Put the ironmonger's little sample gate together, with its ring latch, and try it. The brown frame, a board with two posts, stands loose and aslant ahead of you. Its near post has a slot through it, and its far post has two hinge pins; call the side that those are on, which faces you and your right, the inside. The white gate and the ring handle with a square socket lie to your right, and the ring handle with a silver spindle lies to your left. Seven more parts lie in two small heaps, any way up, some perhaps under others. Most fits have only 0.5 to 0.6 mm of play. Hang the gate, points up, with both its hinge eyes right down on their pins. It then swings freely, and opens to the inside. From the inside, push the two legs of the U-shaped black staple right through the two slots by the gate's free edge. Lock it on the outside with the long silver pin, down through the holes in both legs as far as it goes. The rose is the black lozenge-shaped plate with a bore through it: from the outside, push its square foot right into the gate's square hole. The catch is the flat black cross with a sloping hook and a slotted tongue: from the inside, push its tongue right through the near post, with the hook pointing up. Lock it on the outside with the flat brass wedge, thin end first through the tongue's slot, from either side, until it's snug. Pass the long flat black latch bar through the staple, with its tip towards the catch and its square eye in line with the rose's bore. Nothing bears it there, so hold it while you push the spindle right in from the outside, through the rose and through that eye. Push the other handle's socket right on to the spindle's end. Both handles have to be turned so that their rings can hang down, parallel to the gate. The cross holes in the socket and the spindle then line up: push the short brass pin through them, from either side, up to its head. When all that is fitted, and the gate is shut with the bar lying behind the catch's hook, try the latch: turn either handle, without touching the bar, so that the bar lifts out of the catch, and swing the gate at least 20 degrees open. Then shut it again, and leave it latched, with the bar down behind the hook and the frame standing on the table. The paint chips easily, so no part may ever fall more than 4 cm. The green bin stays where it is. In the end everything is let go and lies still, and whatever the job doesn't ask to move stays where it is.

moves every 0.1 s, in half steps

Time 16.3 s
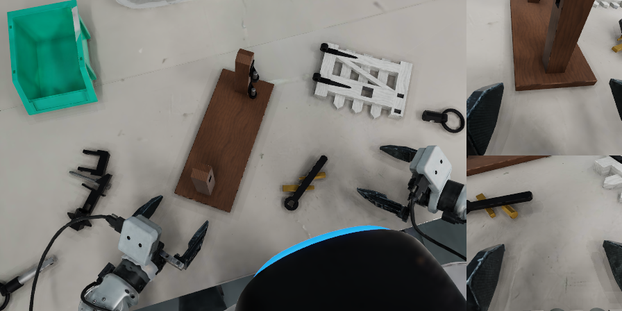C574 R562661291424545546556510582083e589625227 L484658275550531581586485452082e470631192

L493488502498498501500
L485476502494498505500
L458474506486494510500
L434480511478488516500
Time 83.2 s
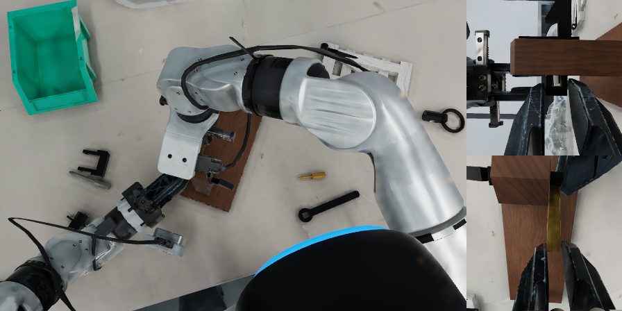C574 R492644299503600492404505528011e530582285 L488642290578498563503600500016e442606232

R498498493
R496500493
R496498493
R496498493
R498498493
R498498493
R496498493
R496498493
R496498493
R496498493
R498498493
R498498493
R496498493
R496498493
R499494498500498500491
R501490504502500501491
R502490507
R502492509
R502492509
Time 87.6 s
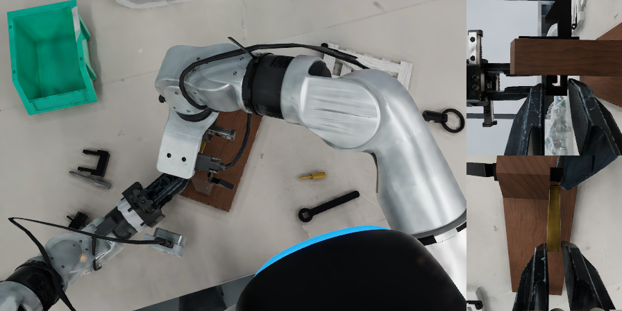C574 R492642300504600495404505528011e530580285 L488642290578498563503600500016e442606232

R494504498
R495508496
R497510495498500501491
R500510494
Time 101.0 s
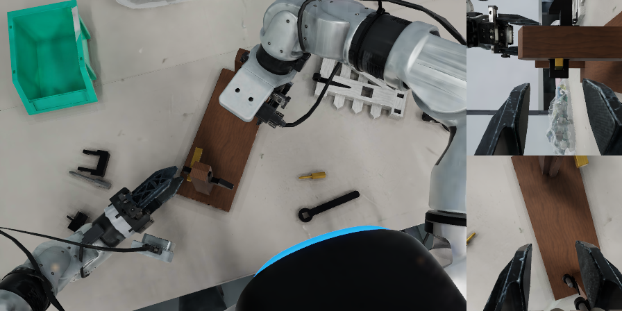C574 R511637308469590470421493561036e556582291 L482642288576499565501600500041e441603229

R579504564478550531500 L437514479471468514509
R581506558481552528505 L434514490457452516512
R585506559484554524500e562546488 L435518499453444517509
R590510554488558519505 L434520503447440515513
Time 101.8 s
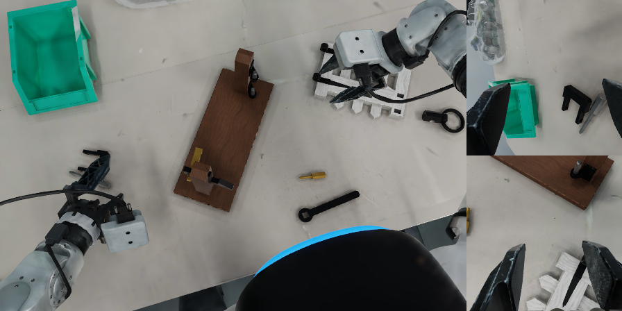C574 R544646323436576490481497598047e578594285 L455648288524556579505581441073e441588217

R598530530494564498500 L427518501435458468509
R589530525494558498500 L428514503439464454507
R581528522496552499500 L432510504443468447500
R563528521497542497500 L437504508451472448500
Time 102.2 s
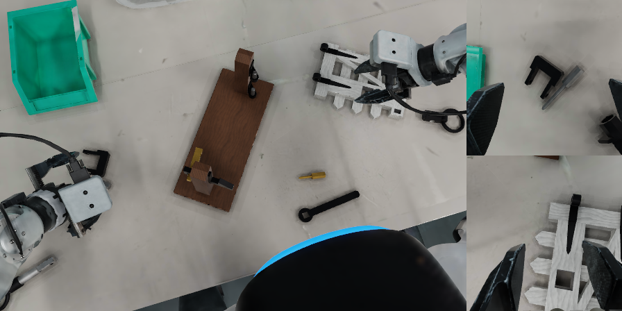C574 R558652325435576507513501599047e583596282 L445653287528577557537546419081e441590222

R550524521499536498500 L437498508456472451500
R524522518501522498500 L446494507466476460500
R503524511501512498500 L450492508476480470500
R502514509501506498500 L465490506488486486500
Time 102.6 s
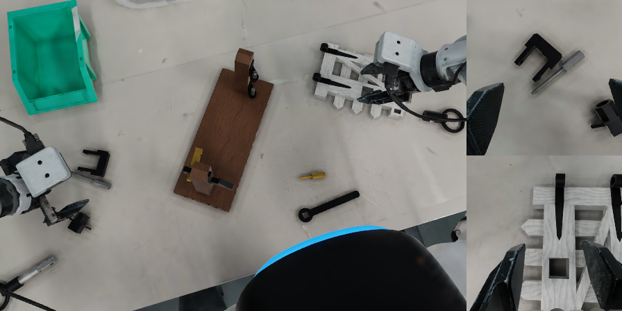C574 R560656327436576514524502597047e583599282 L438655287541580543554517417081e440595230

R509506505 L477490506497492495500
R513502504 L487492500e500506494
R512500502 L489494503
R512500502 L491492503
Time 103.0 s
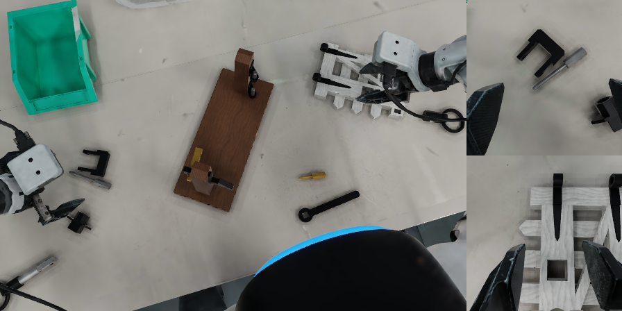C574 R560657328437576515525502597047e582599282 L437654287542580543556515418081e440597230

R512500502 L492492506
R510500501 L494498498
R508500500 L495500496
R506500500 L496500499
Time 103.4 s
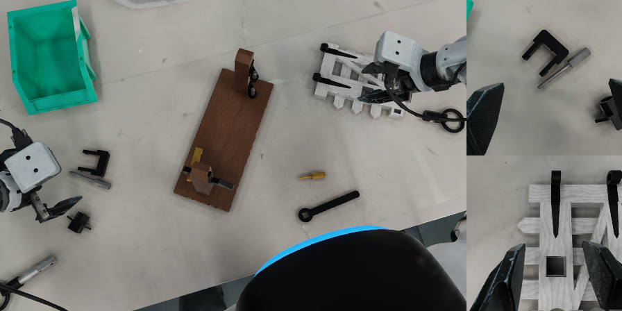C574 R561657328437576515526502597047e583599282 L436654288541580544556516419081e440596230

hold
hold
hold
hold
R494512506501502498500
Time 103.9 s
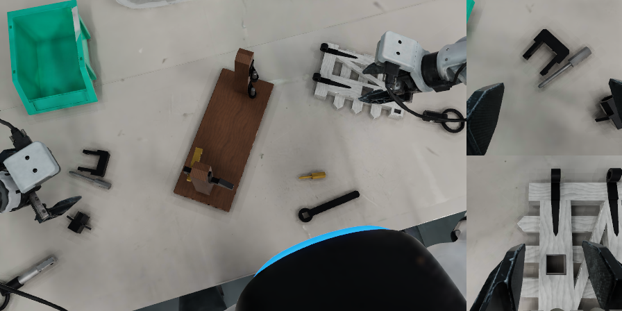C574 R561657328438577516526502597047e583599282 L436654288541580544556516419081e440596230

R488524511503502497500
R484528512
R483526507
R485518508
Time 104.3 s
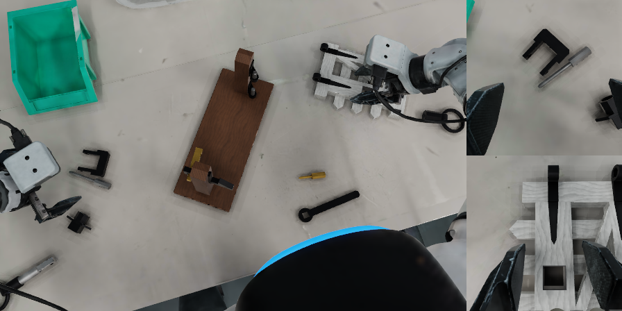C574 R558661329439577517527500596047e580602283 L436654288541580544556516419081e440596230

R486516506
R488510505
R491504503
R493500502
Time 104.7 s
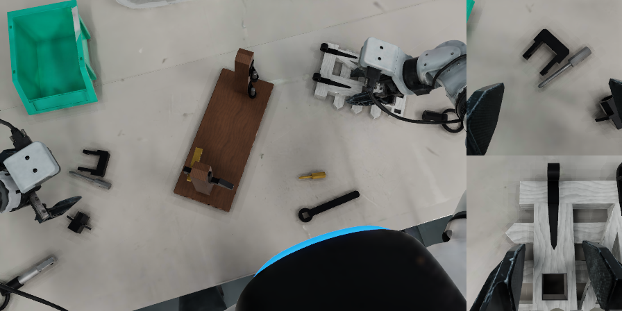C574 R557663330440578517527500596047e579604283 L436654288541580544556516419081e440596230

R493500502
R493500502499500502460
R494500500499500502460
R496502499499500502468
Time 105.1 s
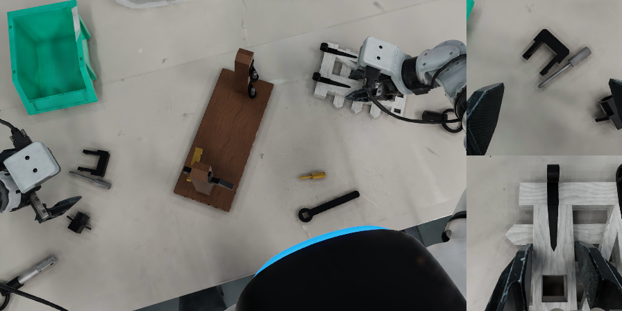C574 R557663330439578517527500596034e579604283 L436654288541580544556516419082e440596230

R496500499499500502468
R498500499500500500467
hold
R498492499
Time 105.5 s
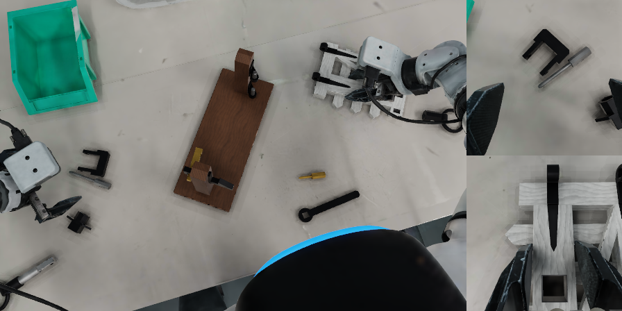C574 R557663330439577518528500596034e579604283 L436654288541580544556516419082e440596230

R498484499
R500470500
R507460504
R506456502
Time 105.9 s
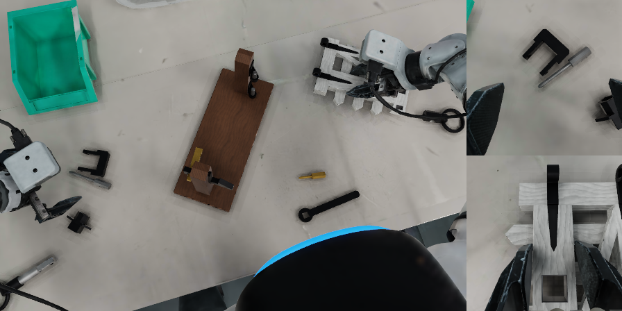C574 R556658330439577517528501596034e581599283 L436654288541580544556516419082e440596230

R502456501
R502472501
R502488501
R504496501
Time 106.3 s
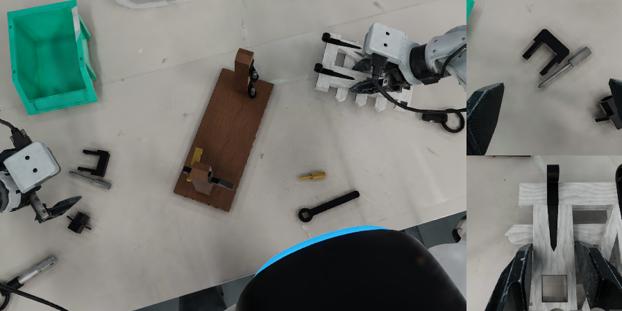C574 R556654329439577516527502596034e582596282 L436654288541580544556516419082e440596230

R505494504
R507494504
R505494506
R503496505
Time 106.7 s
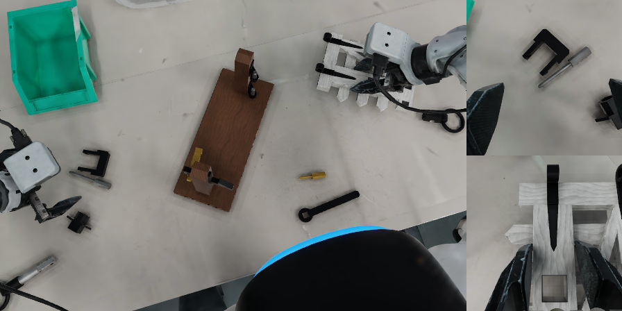C574 R556654330439578517527501596034e582595282 L436654288541580544556516419082e440596230

R501496504
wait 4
R496488493496500507490
R490476484492502512490
R478464468484506526490
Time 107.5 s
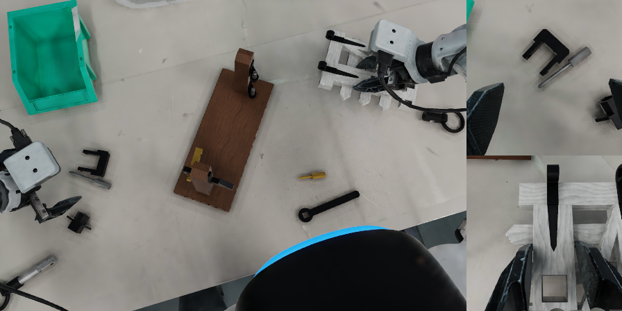C574 R557651329437576516528503596034e584594281 L436654288541580544556516419082e440596230

R467460457476508537490
R455452442468508549490
R449448434464510556490
R444448435459514561490
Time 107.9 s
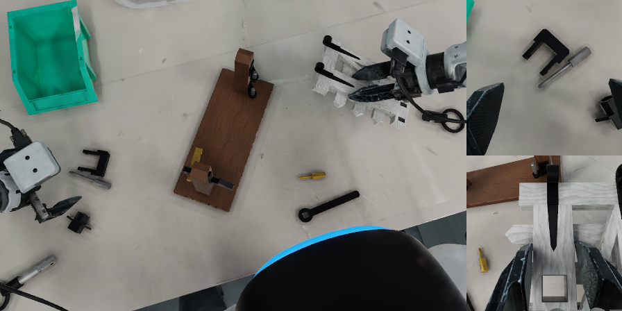C574 R551643320420559509531528591034e588591277 L436654288541580544556516419082e440596230

R441450440454516561490
R438456448450520560490
R441460453449524558490
R439464459447526557490
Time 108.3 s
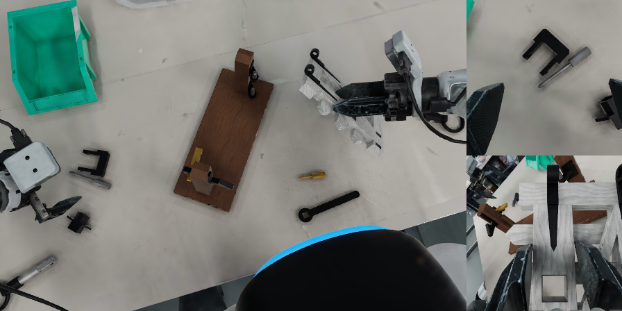C574 R542637310406532509528562573034e591592272 L436654288541580544556516419082e440596230

R440468463445530557490e537564448
R433456473450532556490
R419426490464532558490
R424420504472538552490
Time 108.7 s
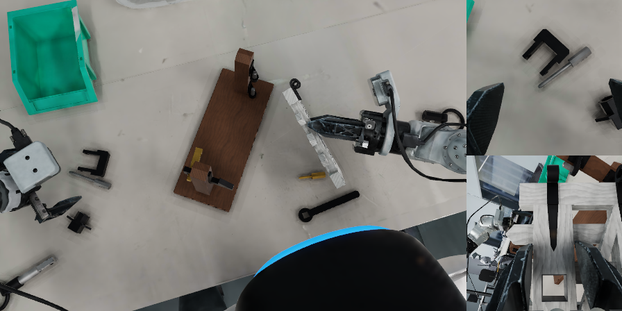C574 R531638304404509526518591538034e595610260 L436654288541580544556516419082e440596230

R434438503470542545490
R439462502469546534490
R442482499467548527490
R446494500471542519490
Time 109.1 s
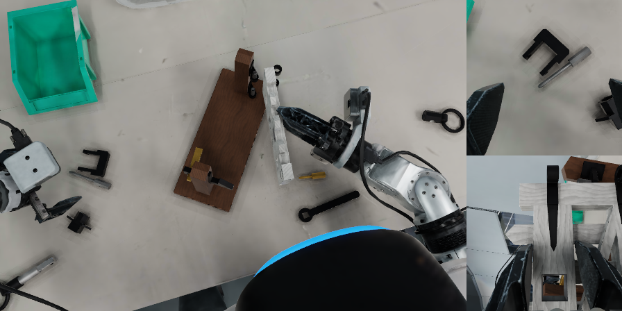C574 R519633306416497554505599513034e581635244 L436654288541580544556516419082e440596230

R448500499475536513490
R450500499482524511490
R452496498489516509490e430524477
R460490500496506507490e444516491
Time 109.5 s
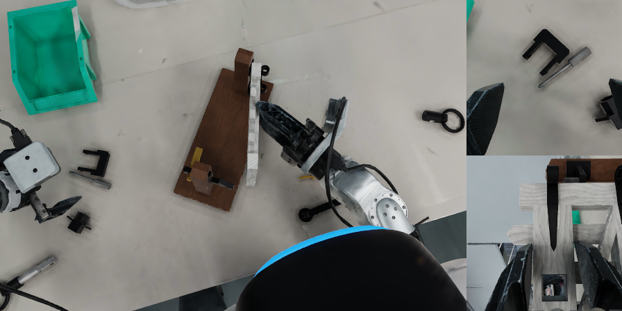C574 R512635308427501568501600499034e569640239 L436654288541580544556516419082e440596230

R467486505
R480486502
R489486497
R492484491
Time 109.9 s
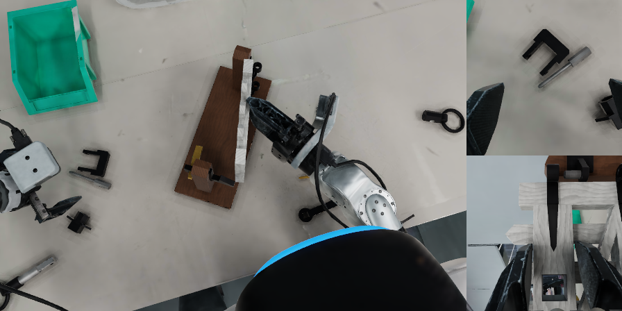C574 R509636310426502568502600499034e565641240 L436654288541580544556516419082e440596230

R492484491
R494484492
R494484492
R494484492
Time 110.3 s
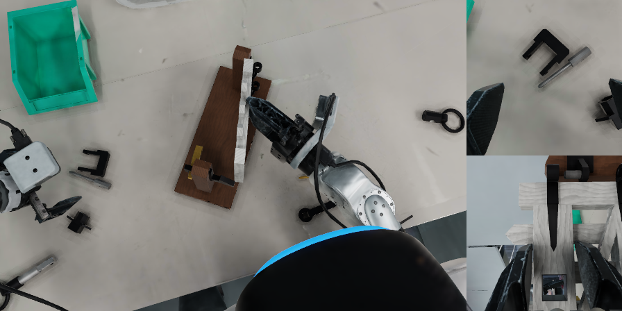C574 R509635310427501568501600499034e565641240 L436654288541580544556516419082e440596230

R494486492
R494492492
R494496494
R495500494
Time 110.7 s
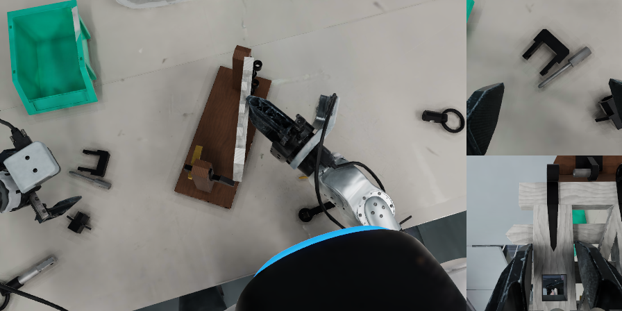C574 R509634309427499569499600501034e565641240 L436654288541580544556516419082e440596230

R497502497
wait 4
R499506504501498498490
R496510507499494498490
R495510509499494498490
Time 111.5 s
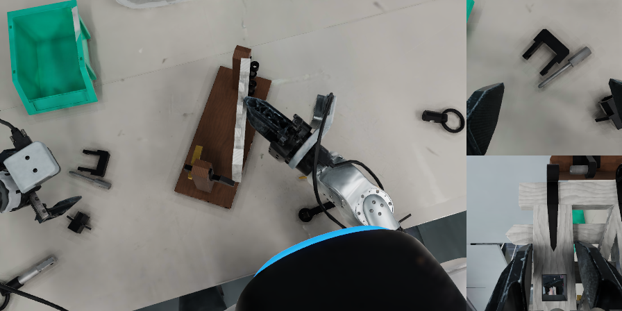C574 R508635309426500567500600500034e565641241 L436654288541580544556516419082e440596230

R498506506
R501500504
R501498502e484502497
R501498502e482504497
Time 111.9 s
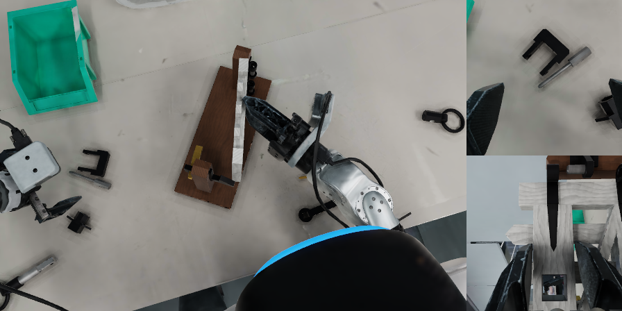C574 R508635310425500566499600500034e564642241 L436654288541580544556516419082e440596230

R503500503
R503504503
hold
hold
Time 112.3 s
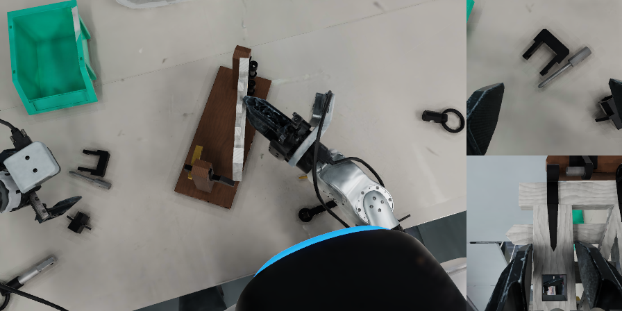C574 R508635310425500566500600500034e563642241 L436654288541580544556516419082e440596230

hold
hold
hold
hold
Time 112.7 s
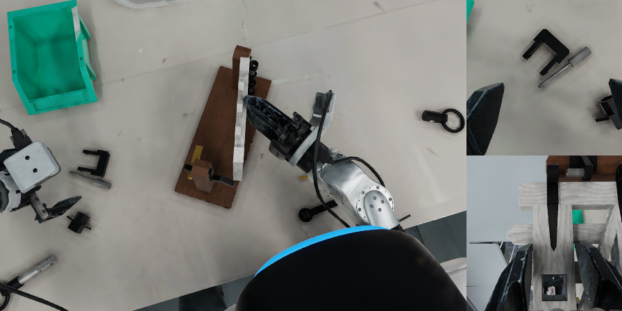C574 R508636310425501566501600500034e563642241 L436654288541580544556516419082e440596230

hold
R500502500
R500504500
R500504500
R500502500
R500502500e487502496
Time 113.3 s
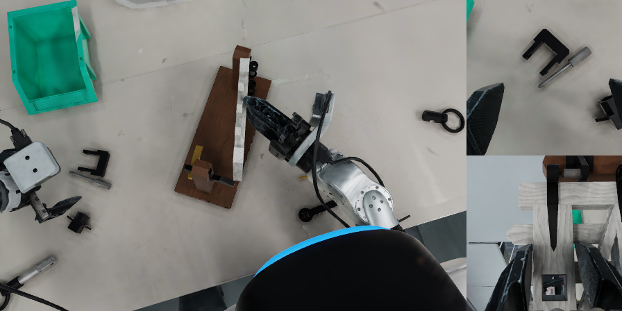C574 R508636310425501566501600500034e563642241 L436654288541580544556516419082e440596230

R500502500e485502495
R502504499
R502504499
R501502498
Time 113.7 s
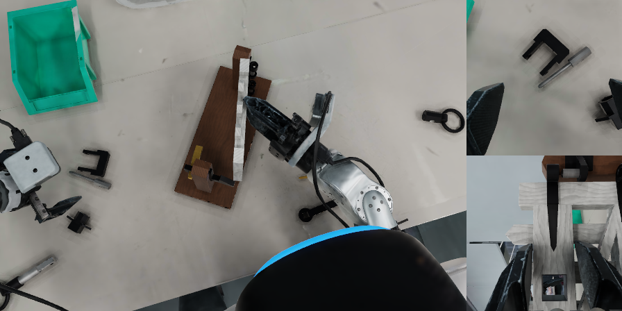C574 R508636310425500566501600500034e561642240 L436654288541580544556516419082e440596230

R499502498
R498504499
Re484502497
R499504502e484502499
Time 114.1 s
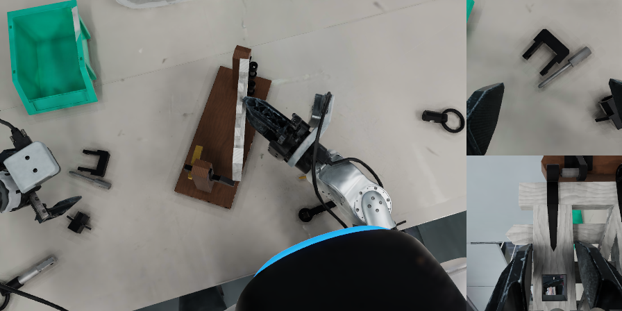C574 R508637310426500567500600500034e560642240 L436654288541580544556516419082e440596230

R502504501
R502502499498498499490
R502502499499498502490
R501504496501500502490
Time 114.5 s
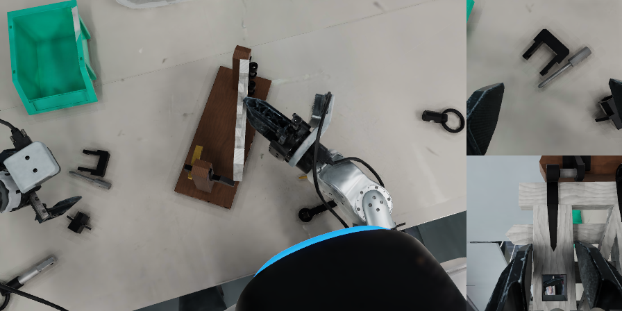C574 R508637310425500566500600500034e559642240 L436654288541580544556516419082e440596230

R499504496502500501490
R497504497
R496504499499498496490
R496504501497500497490
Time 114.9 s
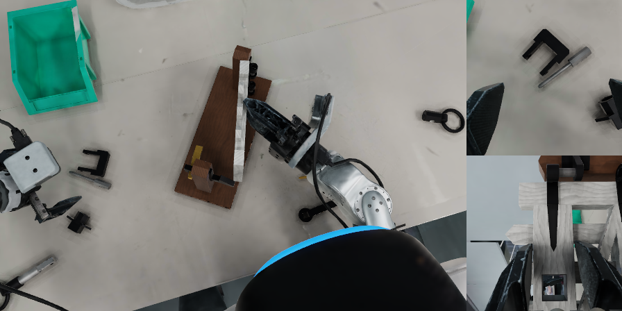C574 R508638310425500566501600501034e559642239 L436654288541580544556516419082e440596230

R498502501e489500501
R501500502496500501490
R504500501499498502490
R503500497501498504490
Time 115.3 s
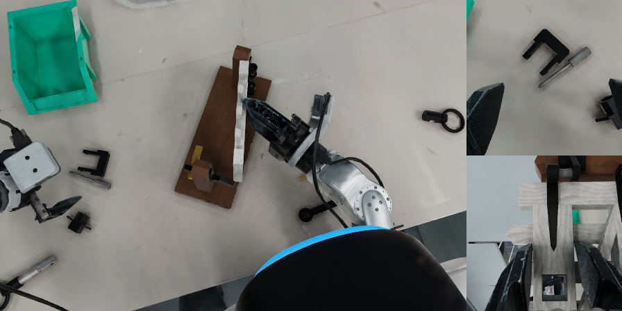C574 R508638310425501566501600500034e558642240 L436654288541580544556516419082e440596230

R499500496503498503490
R499502496
R497502495e505500497 Le500500500
R499502498
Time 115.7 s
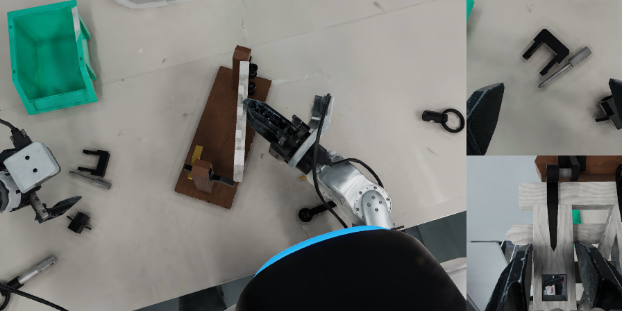C574 R508638310425499566500600501034e558642239 L436654288541580544556516419082e440596230

R497502497499500498490
hold
hold
hold
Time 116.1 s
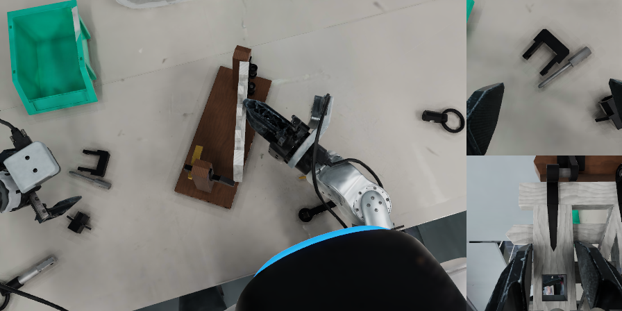C574 R508638310425500566501600501034e558642239 L436654288541580544556516419082e440596230

hold
R500502500496500499490
R501502504494500498490
R503504505495500503490
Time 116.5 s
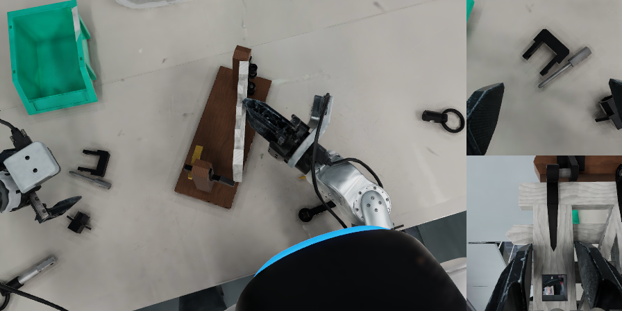C574 R508638310425501566501600499034e558642239 L436654288541580544556516419082e440596230

R503506503496500505490
R502508501500500506490
R502510499503500505490
R501514498504500499490
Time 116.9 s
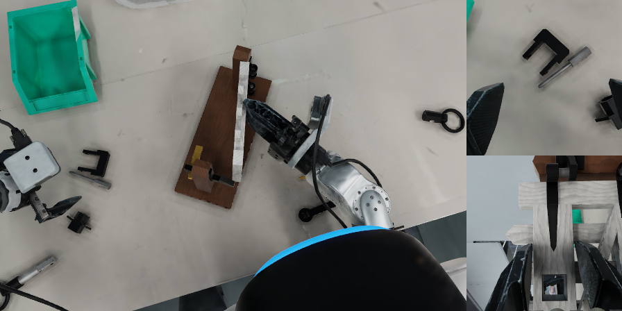C574 R508639310425498566498600501034e559642240 L436654288541580544556516419082e440596230

R499516498506500495490
R501514498e501500498 Le500500500
R500514500498500493490
R500516500495502490490
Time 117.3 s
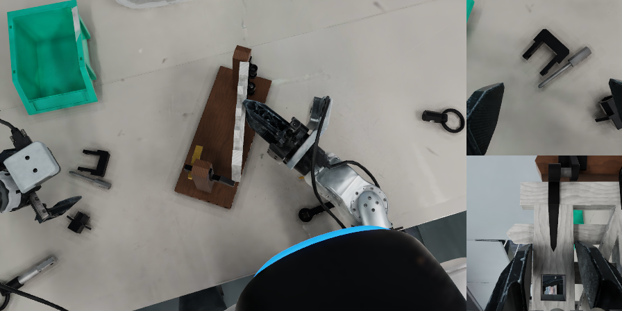C574 R508639310425496566498600504034e559642239 L436654288541580544556516419082e440596230

R501516502492502491490
R503516503491502495490
R504516501492500498490
R504514501494500498490
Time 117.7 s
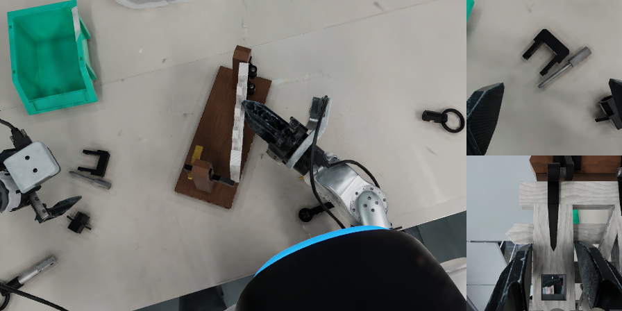C574 R508640310425499566500600501034e558642239 L436654288541580544556516419082e440596230

R502510501
R502508501
R504508501
R502506501
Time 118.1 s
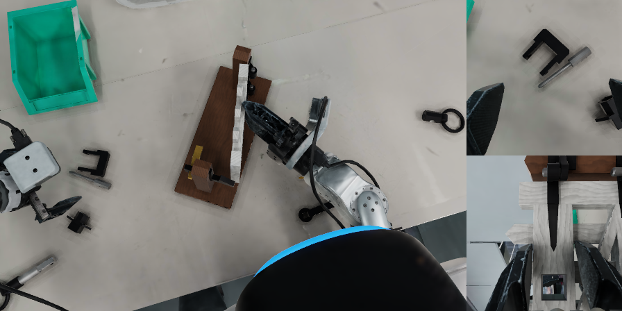C574 R508641310425500566500600500034e558642239 L436654288541580544556516419082e440596230

hold
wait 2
L504502493502510507494
L508502486505518512494
L514504475510536522490
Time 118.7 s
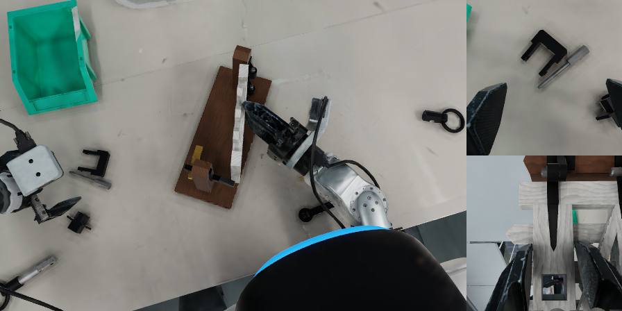C574 R508641310425500566500600500034e558642239 L436654287540581543550520416075e440596229

L517504465512546529493
L523504459516560536490
L527506454519566539492
L528508454519572541489
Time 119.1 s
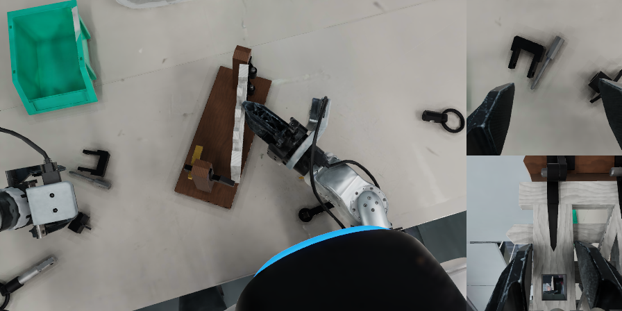C574 R508641310425500566500600500034e558642239 L439653281536584540513538408062e440592224

L528510454518572543492
L526508464518572543490
L523506473521572542493
L519506487520574544490
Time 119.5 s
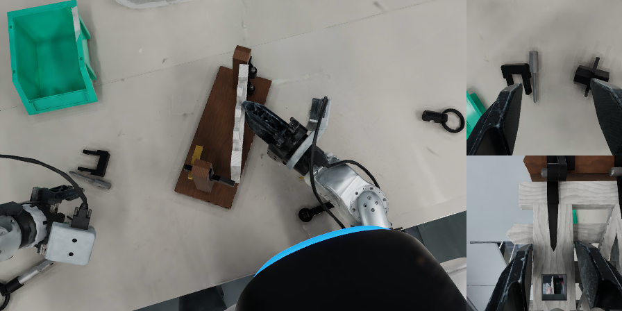C574 R508641310425500566500600500034e558642239 L443654276529588537464546419050e441589221

L514504496522574544492
L510502507522572544489
L506502514520570544492
L502502528522570546490
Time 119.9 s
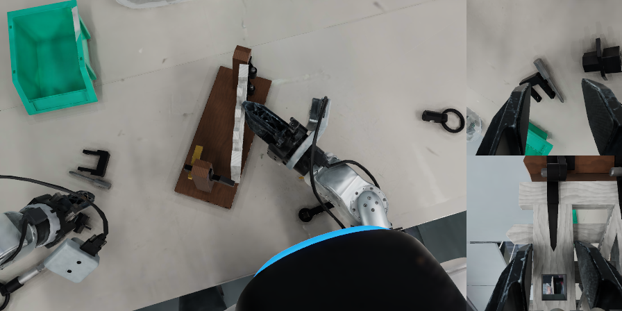C574 R508641310425500566500600500034e558642239 L446654278522590537424540449036e441588221

L500504535522572546493
L497502545522572544493
L494502548522570546500
L493504544521562542500
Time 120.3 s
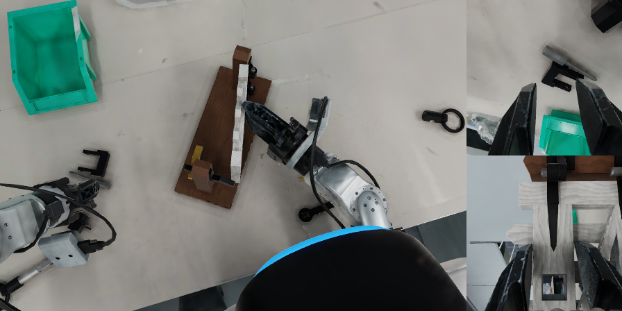C574 R508641310425500566500600500034e558642239 L447654286516590541403522490029e440590225

L494504542518554537500
L497506539517542528500e499524516
L498510533512534522500e500524515
L499510531510520516500
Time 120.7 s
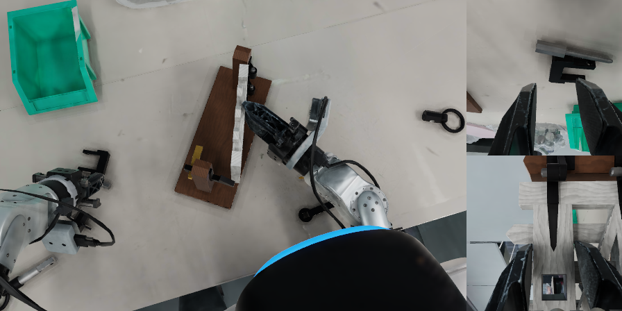C574 R508641310425500566500600500034e558642239 L448657291514589544402508516028e440594228

L500512529508512509500
L497510518505504506500
L496504507
hold
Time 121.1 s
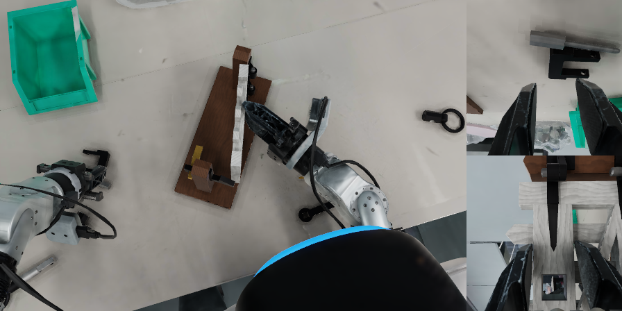C574 R508641310425500566500600500034e558642239 L448658294513588546402505518028e440596230

hold
hold
hold
L499516510
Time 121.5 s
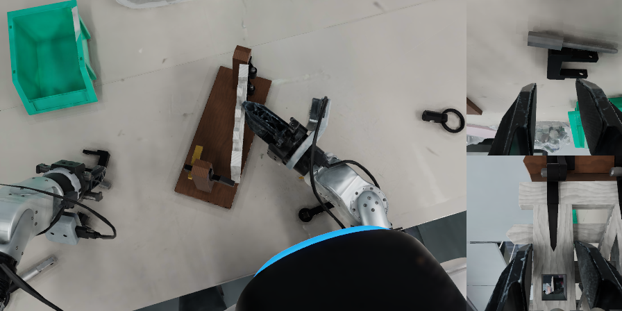C574 R508641310425500566500600500034e558642239 L448658294513588546402505519028e441596230

L501532519503500505500
L500536521
L497530518
L496520513
